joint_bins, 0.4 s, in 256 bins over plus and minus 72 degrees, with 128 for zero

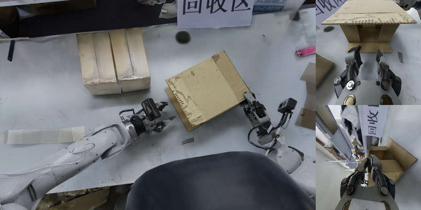R joints -106 -24 61 -106 41 -39 -20, 388 -294 112, 96 28 0, 0 0 -100, 2. L joints 41 -51 0 -89 46 -6 16, 373 -29 51, 36 -89 -26, -93 -37 0, 41. Camera 191 34 969, 22 -3 -97, -12 -99 0

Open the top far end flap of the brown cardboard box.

128 128 128 128 128 128 128 0 126 121 127 133 127 127 125 90
